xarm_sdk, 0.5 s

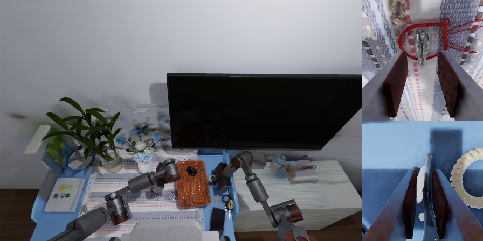R 458 -252 21, 0 28 -96, 100 -1 0, 12. L 458 129 49, 2 35 -94, -100 6 0, 26. Camera -51 -37 1222, 67 -1 -75, -2 -100 -1
right.set_servo_cartesian([457.9, -251.7, 21.4, -179.9, -16.3, 89.7])
right.set_gripper_position(117)
left.set_servo_cartesian([458.3, 128.5, 48.9, 179.8, 20.2, -93.4])
left.set_gripper_position(261)

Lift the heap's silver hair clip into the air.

right.set_servo_cartesian([457.8, -251.7, 21.3, -179.9, -16.3, 89.6])
right.set_gripper_position(70)
left.set_servo_cartesian([456.2, 129.2, 24.3, 180.2, 20.3, -93.2])
left.set_gripper_position(245)
